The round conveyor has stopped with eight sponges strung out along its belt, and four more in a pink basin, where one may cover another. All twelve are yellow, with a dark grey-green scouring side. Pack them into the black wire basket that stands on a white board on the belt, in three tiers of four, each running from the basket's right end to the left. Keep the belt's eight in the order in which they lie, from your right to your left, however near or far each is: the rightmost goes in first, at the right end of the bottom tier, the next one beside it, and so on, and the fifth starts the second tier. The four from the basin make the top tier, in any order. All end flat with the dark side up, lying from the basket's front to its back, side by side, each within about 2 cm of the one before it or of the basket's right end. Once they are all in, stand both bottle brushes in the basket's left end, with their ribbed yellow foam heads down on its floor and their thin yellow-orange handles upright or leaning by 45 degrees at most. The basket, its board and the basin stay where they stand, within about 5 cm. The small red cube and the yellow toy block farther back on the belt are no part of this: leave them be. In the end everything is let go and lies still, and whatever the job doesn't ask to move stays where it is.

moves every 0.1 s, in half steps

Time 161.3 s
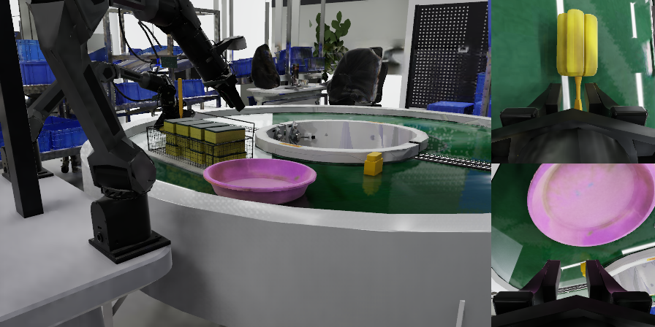C514 R496527482553581524462498592027 L428570666496574567560448561027

L512438523524512502500
L510442521520510502500
L503456516516506505500
L499474510510504505500
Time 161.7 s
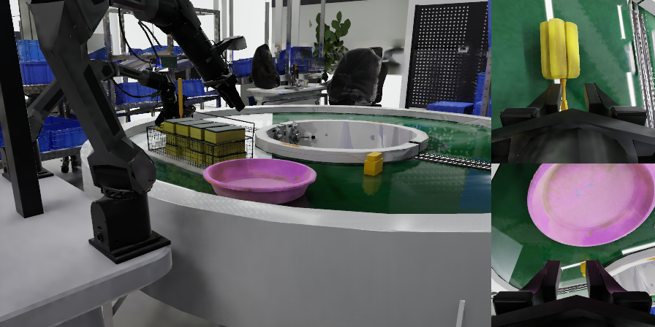C514 R496527482553581524462498592027 L430565668499569572562444555027

L499484508506502503500
L498492504
hold
hold
L506518496494498497500
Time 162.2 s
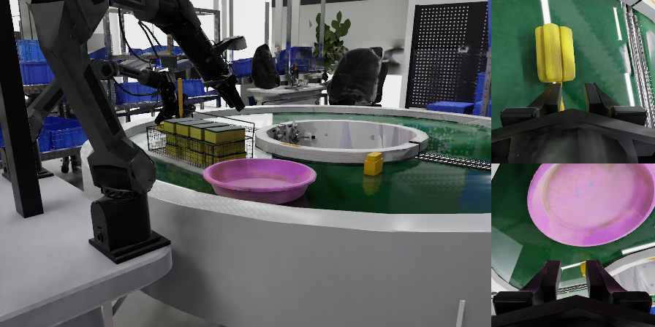C514 R496527482553581524462498592027 L430563668499567574563443553027

L511536489487498493500
L514556501485498491500
L513576515483498493500
L508568523488498497500
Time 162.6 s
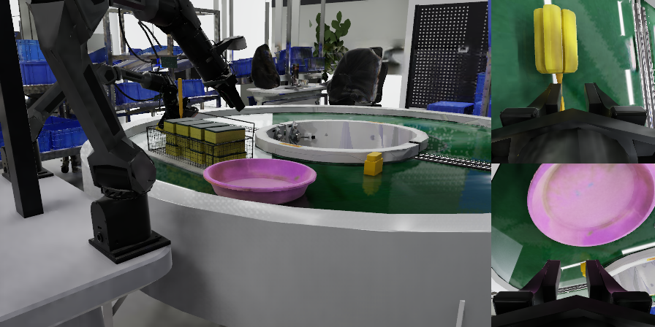C514 R496527482553581524462498592027 L433569669502571571560443556027

L500554524492498499500
L493534513
L490526505494498501500
L490522499494498501500
